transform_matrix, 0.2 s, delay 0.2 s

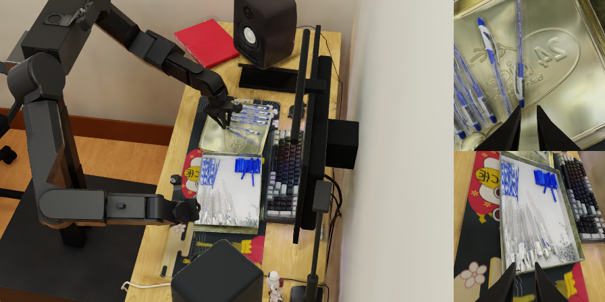R 456 -279 103, 29 71 -65, 91 0 41, 21. L 464 153 30, 31 -16 -94, -46 -89 0, 18. Camera 788 -1496 1726, -13 66 -74, 98 19 0
right matrix: -0.284 0.914 0.289 0.456 0.707 -0.004 0.707 -0.279 0.648 0.405 -0.645 0.103; gripper: 0.021
left matrix: 0.830 -0.463 0.311 0.464 -0.434 -0.887 -0.159 0.153 0.349 -0.003 -0.937 0.030; gripper: 0.018

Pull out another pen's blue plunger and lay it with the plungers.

right matrix: -0.284 0.914 0.289 0.456 0.707 -0.003 0.707 -0.279 0.647 0.405 -0.645 0.103; gripper: 0.022
left matrix: 0.834 -0.458 0.309 0.464 -0.431 -0.889 -0.155 0.158 0.345 -0.004 -0.939 0.029
